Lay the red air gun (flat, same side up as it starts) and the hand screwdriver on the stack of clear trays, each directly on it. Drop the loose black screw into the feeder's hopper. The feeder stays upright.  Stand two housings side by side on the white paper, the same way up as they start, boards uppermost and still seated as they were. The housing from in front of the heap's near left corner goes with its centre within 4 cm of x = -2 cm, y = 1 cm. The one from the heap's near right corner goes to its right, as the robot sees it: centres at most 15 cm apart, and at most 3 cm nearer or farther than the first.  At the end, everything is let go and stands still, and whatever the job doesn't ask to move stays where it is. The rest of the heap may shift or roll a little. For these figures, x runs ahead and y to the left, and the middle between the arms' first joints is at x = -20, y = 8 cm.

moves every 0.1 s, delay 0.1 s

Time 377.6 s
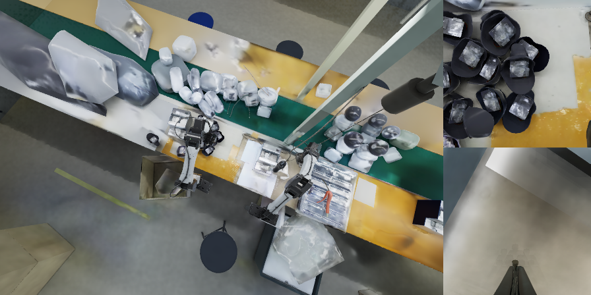C575 R647826313512599499513497401002 L479761344522588542591498458098

R502491501
hold
R501503499
R501503499
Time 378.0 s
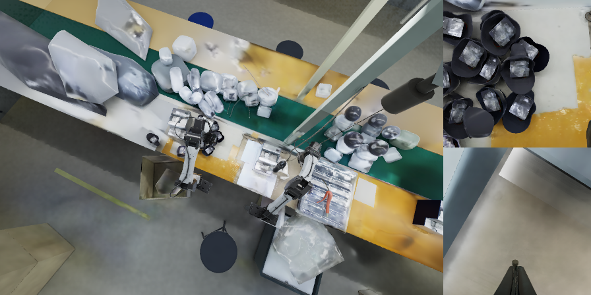C575 R648822314514599502513500401002 L479761344522588542591498458098

R500502499
R499503499
R499503500
R499502500
R499503500
R499502500
R499502500
R499499499502498502499
R498496499503497503499
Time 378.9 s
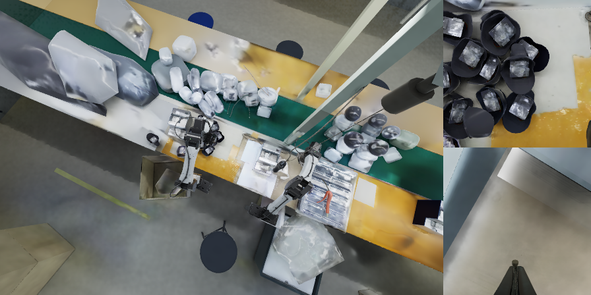C575 R648822314514599502512501401002 L479761344522588542591498458098

R496487498508494508499
R494477497513490512499
R492465498519486516499
R489457500523482518499
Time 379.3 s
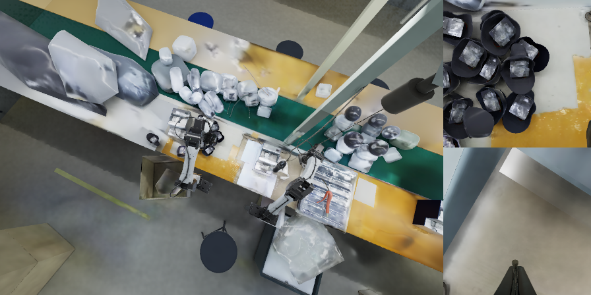C575 R648819312504599509515509402002 L479761344522588542591498458098

R480452506526479520499
R472450512528477521499
R453450518525477522499
R439452521522477522499
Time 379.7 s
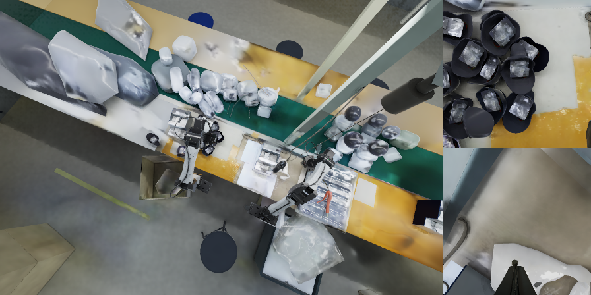C575 R643808310478594526524531408002 L479761344522588542591498458098

R428456524518478520499
R422458526516479519499
R417461527515480518499
R417463524514482518499
